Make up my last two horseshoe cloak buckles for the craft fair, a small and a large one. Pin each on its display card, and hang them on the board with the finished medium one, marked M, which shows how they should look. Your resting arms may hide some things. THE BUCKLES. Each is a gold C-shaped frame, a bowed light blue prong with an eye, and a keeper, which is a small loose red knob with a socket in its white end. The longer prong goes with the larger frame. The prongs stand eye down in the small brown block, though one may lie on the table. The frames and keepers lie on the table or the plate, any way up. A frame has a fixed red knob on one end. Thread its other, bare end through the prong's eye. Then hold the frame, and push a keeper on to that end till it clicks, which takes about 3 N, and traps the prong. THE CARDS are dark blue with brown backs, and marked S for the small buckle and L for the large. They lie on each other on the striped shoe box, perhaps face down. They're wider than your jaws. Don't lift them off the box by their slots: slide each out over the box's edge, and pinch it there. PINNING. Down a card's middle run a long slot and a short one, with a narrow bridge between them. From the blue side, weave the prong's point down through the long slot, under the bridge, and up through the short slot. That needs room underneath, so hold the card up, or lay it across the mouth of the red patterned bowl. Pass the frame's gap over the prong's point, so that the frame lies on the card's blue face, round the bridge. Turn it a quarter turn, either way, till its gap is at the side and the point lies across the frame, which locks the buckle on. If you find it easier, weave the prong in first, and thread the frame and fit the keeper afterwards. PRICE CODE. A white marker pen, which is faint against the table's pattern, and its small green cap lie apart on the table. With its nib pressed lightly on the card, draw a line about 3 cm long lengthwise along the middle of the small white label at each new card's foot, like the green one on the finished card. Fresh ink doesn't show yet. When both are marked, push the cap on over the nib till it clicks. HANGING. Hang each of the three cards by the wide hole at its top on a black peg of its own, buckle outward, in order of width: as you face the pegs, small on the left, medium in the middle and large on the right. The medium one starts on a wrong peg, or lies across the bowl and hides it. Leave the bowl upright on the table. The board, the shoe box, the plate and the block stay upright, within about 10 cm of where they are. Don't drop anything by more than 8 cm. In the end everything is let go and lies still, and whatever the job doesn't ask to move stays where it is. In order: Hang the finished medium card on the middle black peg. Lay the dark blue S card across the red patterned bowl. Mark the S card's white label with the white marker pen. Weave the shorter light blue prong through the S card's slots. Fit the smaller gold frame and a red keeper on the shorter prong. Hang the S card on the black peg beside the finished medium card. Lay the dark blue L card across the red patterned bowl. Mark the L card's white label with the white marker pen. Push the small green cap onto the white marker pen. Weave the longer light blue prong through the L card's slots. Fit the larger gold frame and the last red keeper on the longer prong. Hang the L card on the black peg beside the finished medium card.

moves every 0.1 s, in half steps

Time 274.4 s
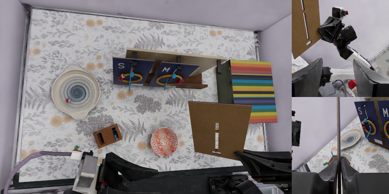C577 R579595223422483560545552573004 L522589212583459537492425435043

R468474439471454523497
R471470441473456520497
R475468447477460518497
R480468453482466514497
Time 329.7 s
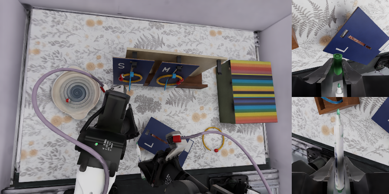C577 R520632210447575540583556506012 L515638237539590517588458522011

R504502498 L505492486
L506494492
L504498495
hold
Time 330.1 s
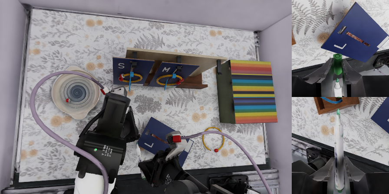C577 R521633210447575540583555506012 L516637235541590517587456522011

hold
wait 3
L498500499
L499500494
L499498492500498500490
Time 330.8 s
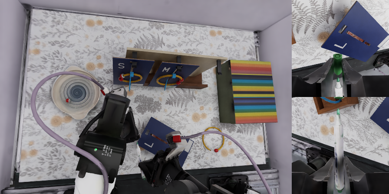C577 R521633210447575540583555506012 L516638234541590517587456522011

L500496490
L500496490500498500490
L501498488
L500500490
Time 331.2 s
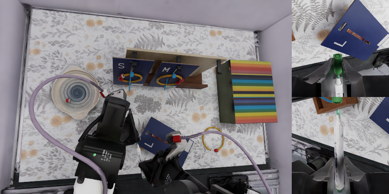C577 R521633210448575540583555506012 L516637233541589517587456523011

L500500493
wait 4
L498500496
L499500494
L499500494
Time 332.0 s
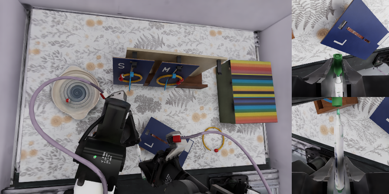C577 R521633210448575540583555506012 L516637232541589517587456523011

L499502494
L500502497
L500502497
L500502497
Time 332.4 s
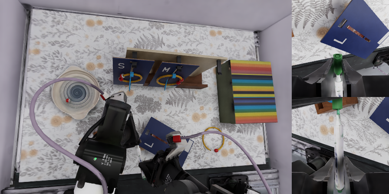C577 R521633210448575540583555506012 L516637231541590517587456523011

L500502497
L500500497
L500500497
L500500497
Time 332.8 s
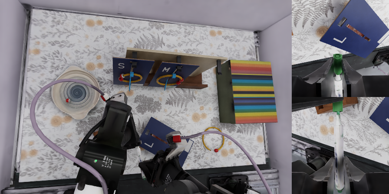C577 R521633210448575540583555506012 L516637230541589517587456523011

L498502496
L498502496
hold
hold
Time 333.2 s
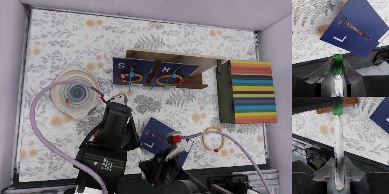C577 R521633210448575540583555506012 L516637230542589517587455523011

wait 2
L500502497
L500500493
L501500488
L501498486
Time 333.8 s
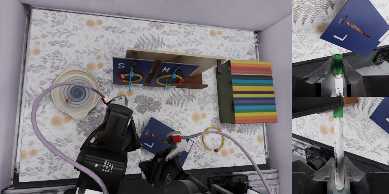C577 R521633210448576539583555506012 L517637228541590517587456523011

L501498486
L502498487
L504498488
R501500506 L505496486
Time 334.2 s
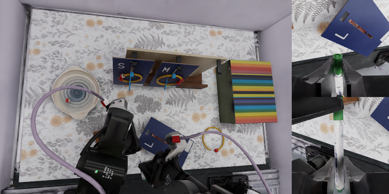C577 R521633209447576538583555506012 L516637227540590518587457523011

R501498506 L506496485
R501498506 L507496480
R501500506 L508496479
R501500506 L509494477
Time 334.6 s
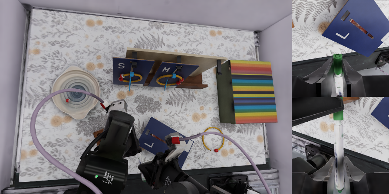C577 R521633209447576538583555507012 L516637226539590520587457523011

R500500507 L510494480495502496490
R500500507 L510496480492502497490
R500500507 L510496483492502497490
R500500507 L510496483494502495490
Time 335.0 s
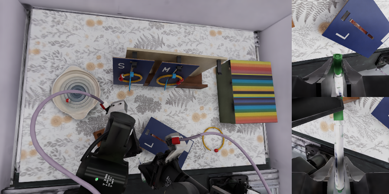C577 R521633208447576538583555507012 L516636226538590520587458524011

R500500507 L510496483494502495490
R500500507 L510496483494504495490
R500500507 L509496484494504495490
R498500506 L509496484494504495490
R498500506 L508496486494504495490
R498500506 L508496486494502495490
R498500506 L508496483494502495490
R498500506 L508494479495502496490
R498498506 L508494476495502496490
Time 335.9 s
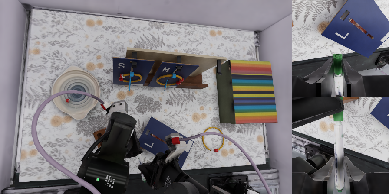C577 R521633208447576538583555506012 L517636226538590520588458523011

R498498506 L507494473495502496490
R498498506 L505496476494502495490
R497500508 L503500482495500496490
R497502508 L505502484494500498490
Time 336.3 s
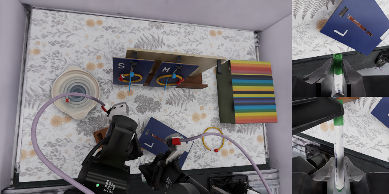C577 R521633208447576538583555507012 L517635224539590521587457523011

R497502508 L505502484494500498490
R496502509 L504502485492502497490
R496502509 L504502485492502497490
R496502509 L504502485492502497490
R496502509 L504502485492502497490
R496502509 L504502485492502497490
R496502509 L504502485492502497490
R496502509 L500502490492500497490
R496502509 L498502496494500498490
R496502509 L497504500494500498490
R496502509 L498504503494500498490
R496502509 L497504508494500498490
R496502509 L496504512494500498490
R496502509 L494506515494500498490
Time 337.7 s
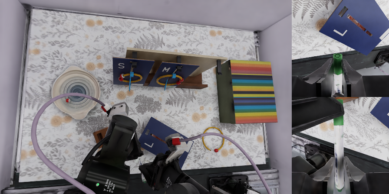C577 R521633208447576538584555507012 L517636224539590520587457524011

R496500509 L493506520
R496500509 L493504520
R496498509 L494502518
R495498506 L492502517
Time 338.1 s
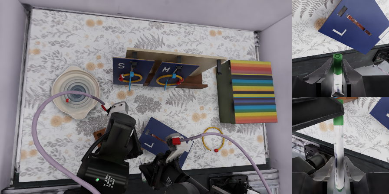C577 R521633208447576538584554507012 L517636225541590518586456524011

R495498506 L492502517
R495498506 L492502517
R495498506 L492502517
R496498502 L493504512
L495502506
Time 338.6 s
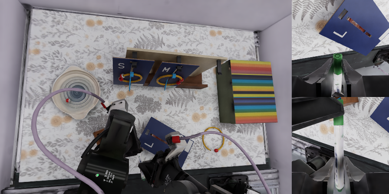C577 R521633210447575539583555506012 L517636226540590518587456524011

R499496494 L496500505
R499496494
R501496496
R501498496
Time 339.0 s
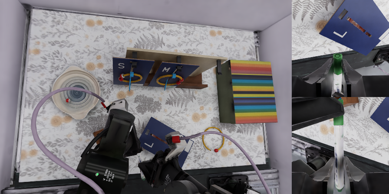C577 R521633210447575540583555506012 L517636226540590518587456524011

R501498496
R499498494
R501498496
R501498496
R501498496
R501498496
R501498496
R501498496
R501498496
R501498496
R501498496
R501498496
R501498496
R501498496 L499502502500500500515
R501498496 L499502502500500500515
L499502502500500500514
R499498494 L500500507
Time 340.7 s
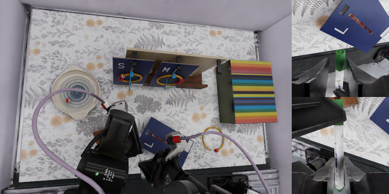C577 R521633210448575540583555506012 L517636225541590515587457525025

R499498494 L499500512507500500500
R499498494 L499500512507500500500
R501498496 L499500512506500502500
R501500496 L487482528512500501500
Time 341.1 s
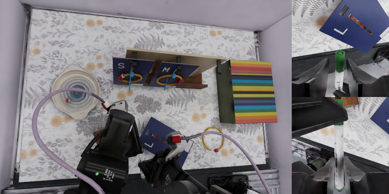C577 R521633210448575541583555506012 L517636225541590515587457524025

R501500496 L473464543515502504500
R501500496 L464464538508500513500
R501502496 L461472519495500526500
R501502496 L459494492481498536500
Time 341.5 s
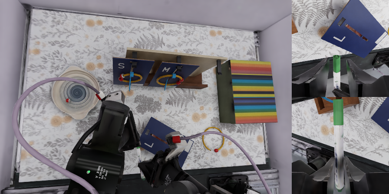C577 R520633210447575540583555506012 L513630232537591521588459523025

R502502497 L451504479473494543500
R524512515503502492490 L449510475473494543500
R545522536505504486490 L449512475475494541500
R565530553509506482490 L453512475477494538500
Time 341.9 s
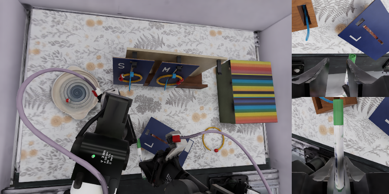C577 R522633212448576540584554507012 L507631232521597512593476529025

R580538567509508477490 L451516479478494536500
R590546567511508476490 L451518481479494535500
R591550562510506473490 L450520483479492535500
R569542541508504479490 L461514486484494528500
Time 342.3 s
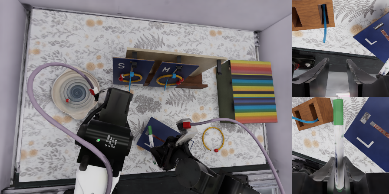C577 R532637222456578545588546506012 L502634231508600504594491532025

R568538543508504479490 L472506487490496520500
R573540546509506477490 L482498487495496514500
R586544556511506476490 L487494488497496510500
R573538546508508479490 L488494489496496509500
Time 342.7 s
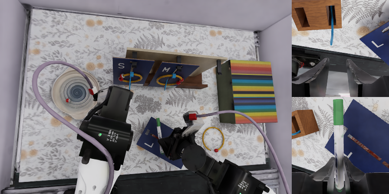C577 R541640228463580547592539505012 L501635231504600502595496532025

R573538546508506479490 L491494488496496509500
R571536545510504480490 L493496490497496508500
R585542553511506476490 L495498494
R569536544510506480490 L496500495
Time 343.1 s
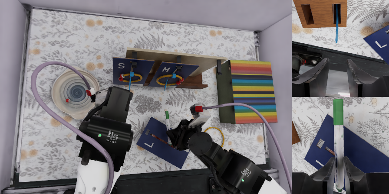C577 R550644235471581550595531504012 L499635230501600500594499534025

R568534546511506481490
R568536546511504481490
R581544552511504478490
R568536546509506482490
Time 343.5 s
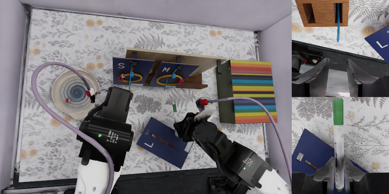C577 R557647240476582552597525504012 L499635230500600500594500535025

R565540543510504480490
R563548542509504477490
R574562548509504474490
R582580551507508470490
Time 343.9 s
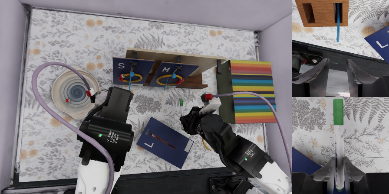C577 R567651247483581557598518504012 L499635230500600500594500535025

R575592546503508470490
R565596536501506468490
R551582525501504476490
R544572518501504481490
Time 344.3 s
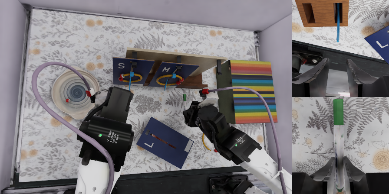C577 R573660252492582557600507503012 L499635230500600500594500535025

R536564515502504484490
R533564512501504486490
R531564508500506487490
R530556503500506487490
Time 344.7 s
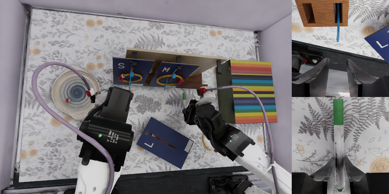C577 R575665254494581558600505504012 L499635230500600500594500535025

R529550501498506489490
R526548499500506490490
R525552496499506492490
R526556495497506490490
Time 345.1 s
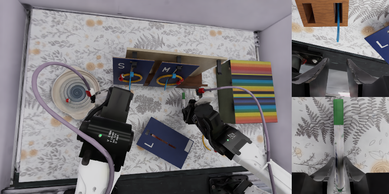C577 R575667255494581559600504504012 L499635230500600500594500535025

R526556495497506490490
R525550496497506490490
R526544495497506490490
R526538495497506490490
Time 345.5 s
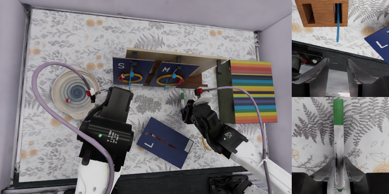C577 R575669255494581559600504504012 L499635230500600500594500534025

R526536495497506490490
R528536493497506490490
R528536493497506490490
R525532493497506490490
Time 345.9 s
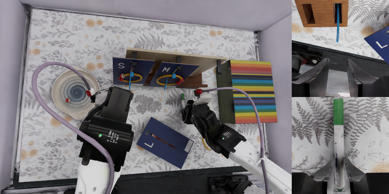C577 R577672254497581558600502502012 L499635230500600500594500534025

R517520498499504494490
R506504502
hold
hold
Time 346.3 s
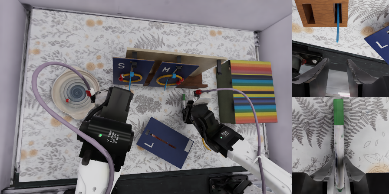C577 R578674254499581558600500501012 L499635230500600500594500534025

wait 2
R500498497499500502517 L501522498503500500500
R498498499499500502517 L504544495506500502500
R499482492499500502516 L503558492508500503500
R498468486 L504552498510500503500
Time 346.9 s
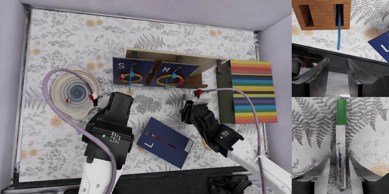C577 R579674254500582558600500501027 L499641227500600499594501533025

R496458482 L503540510514498501500
R494458485 L499524514513496502500
R491454488 L499522514512496501500
R492456491 L499520512509496502500
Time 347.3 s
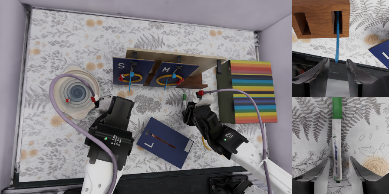C577 R580672252500582557600499501027 L500645227500600502595500533025

R490456493 L498522509506496502500
R488452493 L498520506505496504500
R485450496505498504500 L497518508505496504500
R484448498505498504500 L496520505
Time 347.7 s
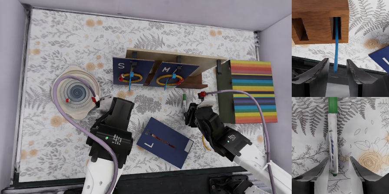C577 R581670251502583556600498500027 L500649228500600504594499533025

R481448499506498505500 L496518505
R479452502506498505500 L496514505
R479458502506498505500 L495508504
R479462505506498505500 L496506502
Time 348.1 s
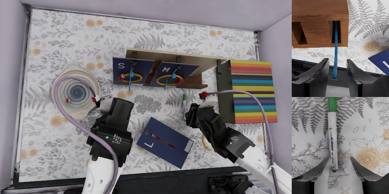C577 R581668250502583556600498500027 L500650228500600505594499533025

R479464505506498505500 L494504501
R479464505506498505500 L496504499
R479464505505498506500 L496504499
R481468506505498506500 L496504499
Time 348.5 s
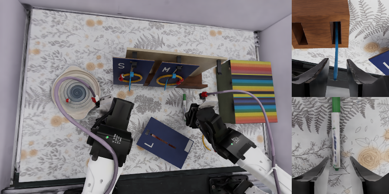C577 R580665250500582557600499501027 L500651228499600505594499534025

R488478503
R496494499
R500504497
R500506497
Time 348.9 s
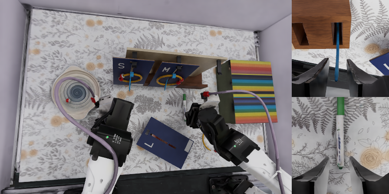C577 R579663251499581558600500501027 L500651228498600505594500535025

R500506500
R500504500
R500504500
R500504500
R500504500
R500504500
R500504500
R498504499
R500504500
R500504500
R500504500
hold
R500504500
hold
L500500500501500498480
L500500500501500498480
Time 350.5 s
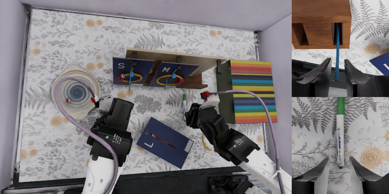C577 R579663251499582558600500501027 L500651228498600505594500535012

L500500500501500498487
hold
hold
hold
L500498500500500500495
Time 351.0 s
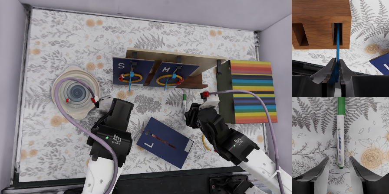C577 R578663251499582558600501501027 L500651228498600506594500535004

L501498498498500499495
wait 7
L500480503
L502460501
L500442503
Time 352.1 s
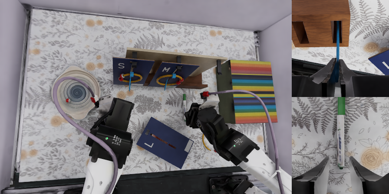C577 R578663251499582558600501501027 L500648228498600506594500535004

L500434500
L500434497
L499434494
L506432495503504502496
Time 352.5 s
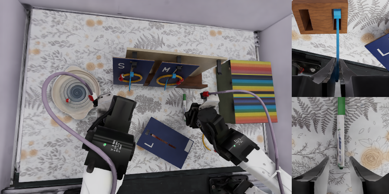C577 R578663251499582558600501501027 L500638229498600507594499534004

L515432494506506505496
L532450494517512510496
L547468490525518516496
L552484491533518522496
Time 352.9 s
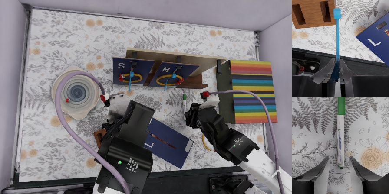C577 R578663251499582558600501501027 L507631228498599515597499524004

L553490499541516523496
L550502507545514523496
L548508516548512523496
L550510520551512523496
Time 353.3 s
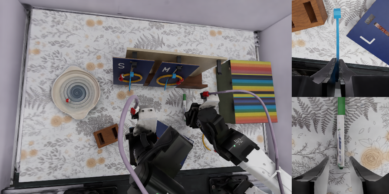C577 R578663251499582558600501501027 L517631224492594532599505510004

L552506524555510520496
L555504523556510519496
L555502520558512516496
L553500519559512514496
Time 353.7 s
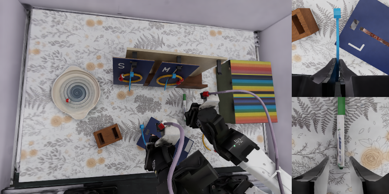C577 R578663251499582558600501501027 L527634223489585552599514498004

L554498518559512514496
L556492514560510512496
L558490513562510511496
R489474492488502509500 L554496508560510512496
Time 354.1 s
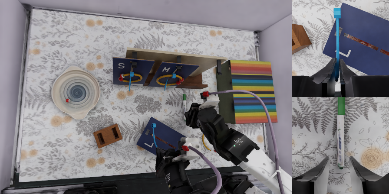C577 R578663251499582558600501502027 L537634220494570571597520489004

R476448485477502518500 L552502504559510514496
R476442485477502518500 L537500510549504511496
R466422485474502525506 L537496507548504509496
R473422473467502525506 L538494503550504507496
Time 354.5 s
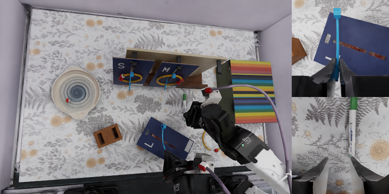C577 R574656249491586550600510501031 L544635217497556583595528485004

R480434470467502521505 L530494503544504508496
R477426468468502523505 L535498493546506509496
R478428459462502524505 L536496492547506507496
R480434460465502521500 L530496493546504509496
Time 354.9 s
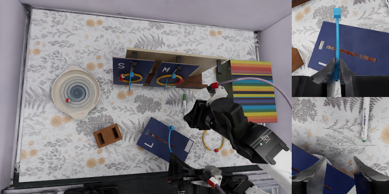C577 R570645247481591538598521499037 L550636214502542591593533483004

R473428460465502524500 L518494499535502506496
R469432455465502524500 L506490509526498505496
R467438453465502524500 L495488516520494503496
R477454463472502517500 L494488515518494503496
